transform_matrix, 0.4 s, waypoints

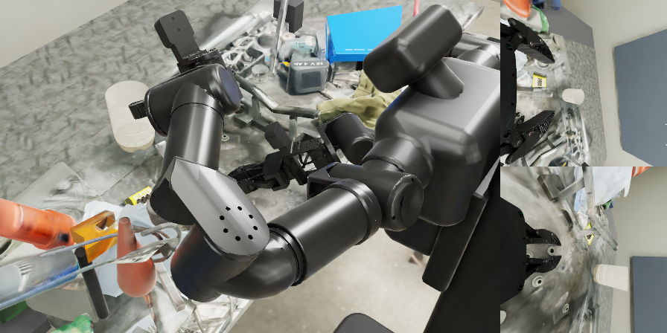R 427 61 20, 76 44 -48, 50 -87 0, 24. L 474 217 360, 80 -14 -59, -17 -99 0, 105. Camera -197 774 1005, 44 -56 -70, -78 -62 0
right matrix: 0.414 0.498 0.762 0.427 0.239 -0.867 0.437 0.061 0.879 0.001 -0.478 0.020; gripper: 0.024
left matrix: 0.578 -0.165 0.799 0.474 -0.094 -0.986 -0.136 0.217 0.811 0.004 -0.585 0.360; gripper: 0.105

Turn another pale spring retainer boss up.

right matrix: 0.426 0.542 0.724 0.433 0.360 -0.836 0.414 0.061 0.830 0.085 -0.551 0.046; gripper: 0.012
